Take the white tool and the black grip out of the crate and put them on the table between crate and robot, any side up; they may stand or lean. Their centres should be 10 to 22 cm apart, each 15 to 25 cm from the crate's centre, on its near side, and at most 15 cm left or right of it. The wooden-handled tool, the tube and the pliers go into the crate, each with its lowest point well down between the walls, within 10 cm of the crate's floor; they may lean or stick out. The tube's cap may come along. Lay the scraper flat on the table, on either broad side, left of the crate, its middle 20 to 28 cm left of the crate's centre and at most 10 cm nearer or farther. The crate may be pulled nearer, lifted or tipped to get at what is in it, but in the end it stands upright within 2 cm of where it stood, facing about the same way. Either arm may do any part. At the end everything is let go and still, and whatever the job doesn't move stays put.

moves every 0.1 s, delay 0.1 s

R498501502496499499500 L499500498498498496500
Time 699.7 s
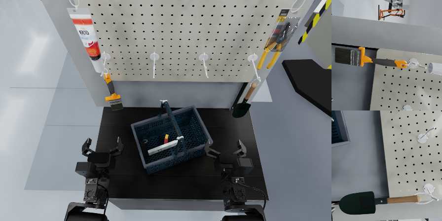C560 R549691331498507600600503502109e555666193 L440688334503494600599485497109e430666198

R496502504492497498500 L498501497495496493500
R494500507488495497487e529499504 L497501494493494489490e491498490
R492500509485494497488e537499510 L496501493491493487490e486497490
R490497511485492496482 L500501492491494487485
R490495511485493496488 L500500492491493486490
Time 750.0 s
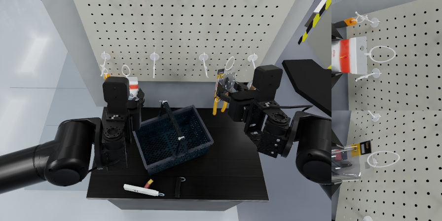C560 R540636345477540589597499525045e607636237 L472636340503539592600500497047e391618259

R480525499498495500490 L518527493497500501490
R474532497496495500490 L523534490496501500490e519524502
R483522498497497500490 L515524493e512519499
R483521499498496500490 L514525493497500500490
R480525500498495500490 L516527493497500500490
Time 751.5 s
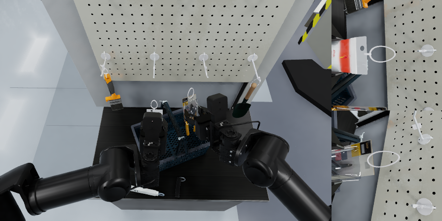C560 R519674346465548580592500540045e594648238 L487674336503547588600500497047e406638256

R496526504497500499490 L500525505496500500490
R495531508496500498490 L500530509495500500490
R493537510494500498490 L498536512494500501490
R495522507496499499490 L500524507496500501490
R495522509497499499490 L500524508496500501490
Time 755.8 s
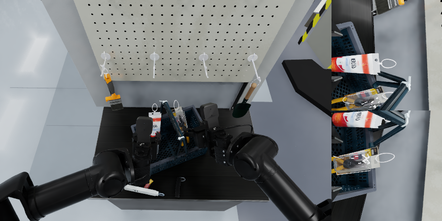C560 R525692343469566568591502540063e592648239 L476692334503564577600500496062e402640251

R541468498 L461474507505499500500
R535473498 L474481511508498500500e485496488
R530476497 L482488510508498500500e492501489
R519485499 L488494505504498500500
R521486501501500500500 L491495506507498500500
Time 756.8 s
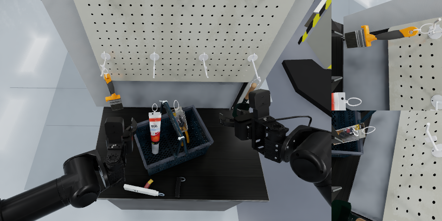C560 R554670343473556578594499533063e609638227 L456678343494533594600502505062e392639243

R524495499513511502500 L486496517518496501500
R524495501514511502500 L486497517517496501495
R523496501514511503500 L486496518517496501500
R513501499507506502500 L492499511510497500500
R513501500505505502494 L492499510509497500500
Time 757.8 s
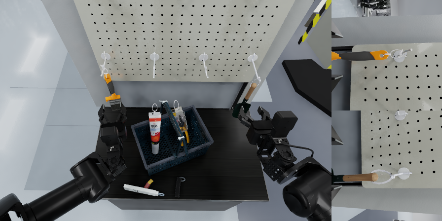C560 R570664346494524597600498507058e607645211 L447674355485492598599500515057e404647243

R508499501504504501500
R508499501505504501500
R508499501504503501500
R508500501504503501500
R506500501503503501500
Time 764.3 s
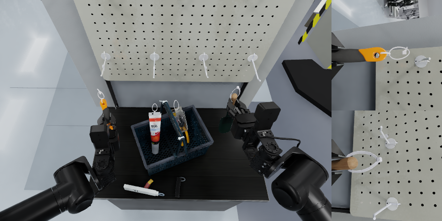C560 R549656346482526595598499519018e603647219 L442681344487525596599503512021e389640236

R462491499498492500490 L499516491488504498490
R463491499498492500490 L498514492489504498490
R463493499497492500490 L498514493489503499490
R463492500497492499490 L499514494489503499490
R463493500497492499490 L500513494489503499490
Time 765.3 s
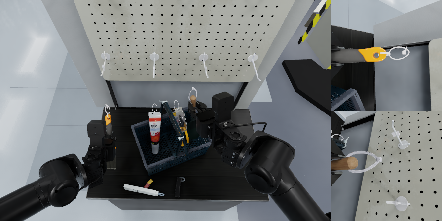C560 R518661346462537585591500540018e592651233 L441700335499564577600502500021e384634237

R498537505497500499490 L503526496488502499490
R496539505494500498490 L503525501489502500490
R496539506492500497490 L504529501488502500490
R496535507493500497490 L505529502488502500490
R497534508493500497490 L504529503488501500490
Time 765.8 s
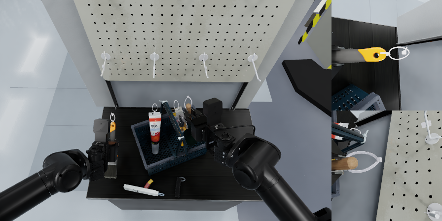C560 R517680349464546581591500540018e587653236 L443715333502580561600501496021e389636242

R496536508492500497490 L505530504488501500490
R497534509493500497490 L506529505488502500490
R496533508493500497490 L505526506492501500490
R497534507493500497490 L503522507495500500490
R497526506495500498490 L503518504497500500490
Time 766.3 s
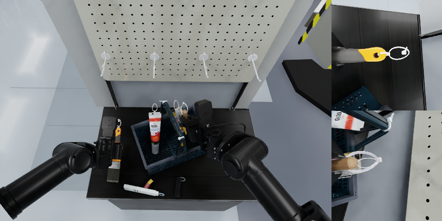C560 R515698352467558574591501541018e581654240 L444730335502589546600500494021e398638250

R499518504 L502517505
R499512503 L502518506
R500510501 L501515504
R500505500 L501513503
L501511503
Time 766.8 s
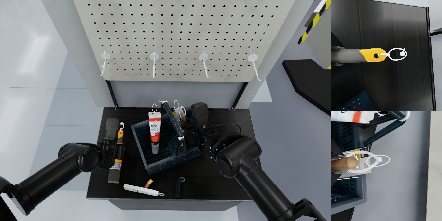C560 R515704353467560573591501540018e579654242 L444738337502589545600500494021e404641252

L501510503
L501506502
L501505502
L502506502
L502507502
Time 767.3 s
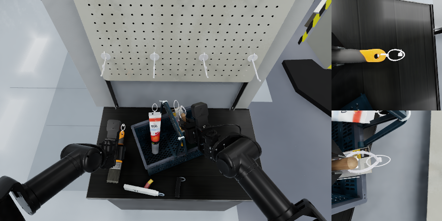C560 R515704353467560573591501540018e579654242 L444742337502589545600500494021e407642253

L501507502
L501505502
L501502501
hold
R500500500500500500525 L501501500500501500525
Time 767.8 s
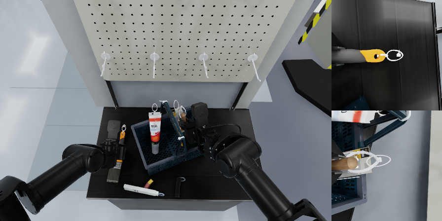C560 R515704353467560573591501540018e579654242 L444743338502589545600500494021e409642254

R500500500500500500525 L501501500500501500525
R500500500500500500522 L501501500500500500521
R500500500500500500508 L502500500500500500508
hold
hold
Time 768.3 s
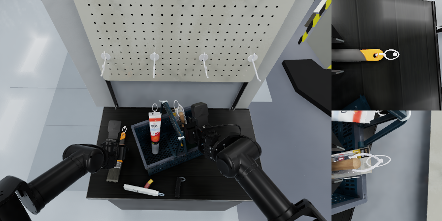C560 R515704353467560573591501540041e580654241 L445744338502589545600501493043e407642253

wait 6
R504493491 L500487494
R508486483 L499475487
R513478473 L496459483503500499500
R516473467 L494450480505499499500
R522469469501505500500 L491446481509499499500
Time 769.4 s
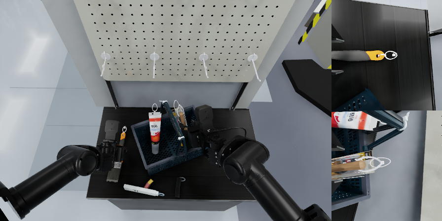C560 R519696344467560573591501540042e585654235 L443729332501588548600501495044e397638247

R526467474502510500500 L491445483512499499500
R527465478502513500500 L489446482512498499500
R529465481503514500500 L490446482512498499500
R530464484503514501500 L489445483512499499500
R530465484503515501500 L489445483512499499500
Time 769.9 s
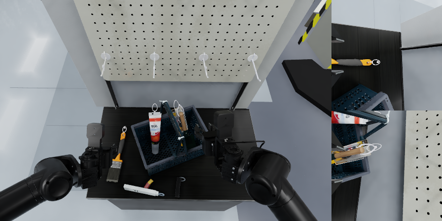C560 R533678334485557581598500518042e592654224 L439701324501575566600501498044e380630235

R523472488502511500500e496506484 L492467489507499500500e486489481
R512482491501506501500e494505490 L498490495e496500491
R509488495501505501500 L500501498
R507491496501504500500
R505493496501503500500
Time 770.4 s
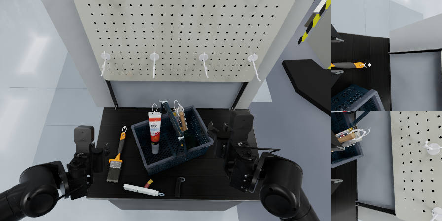C560 R541669330496555584600500505042e591656218 L437693321500571570600501499044e375626229

R504493497500502500500
R504494497500502500500
R505493498501503500500
R505493498
R503495498
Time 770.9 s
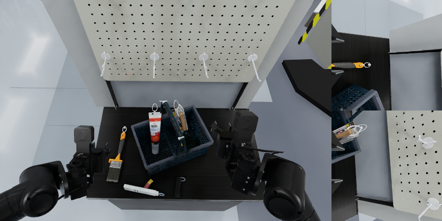C560 R543666329499554584600500501042e591656218 L437693321500571570600501499044e375626229

R502498499
hold
hold
hold
hold
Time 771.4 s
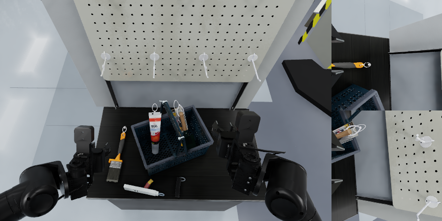C560 R544665329500554584600500500042e591656217 L437693321500571570600501499044e375626229

hold
hold
hold
hold
hold
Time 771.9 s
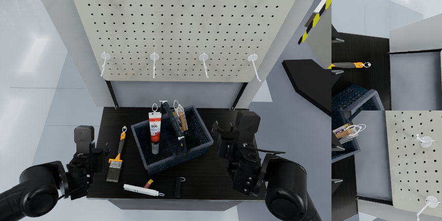C560 R544665328500554584600500500042e591656217 L437693321500571570600501499044e375626229

hold
hold
hold
hold
hold
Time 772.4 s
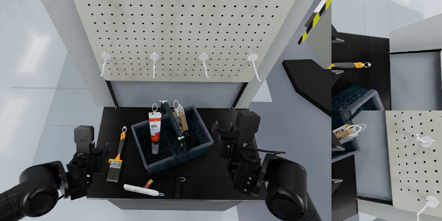C560 R544665328500554584600500500042e591656217 L437693321500571570600501499044e375626229

done
